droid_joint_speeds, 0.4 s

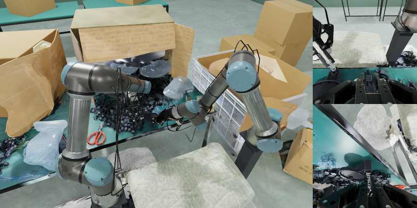R joints 138 -56 125 -209 -90 -3, 334 93 71, 52 56 -64, -76 65 -5, 10. L joints 51 -58 97 -91 -116 -29, 371 196 49, -70 0 -71, 0 100 0, 27. Camera -512 412 1005, 70 -27 -66, -36 -93 0

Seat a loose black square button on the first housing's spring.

[0.00, 0.01, -0.02, 0.04, 0.00, -0.01, 1.00, 0.00, 0.00, 0.00, 0.00, 0.00, 0.00, 0.69]
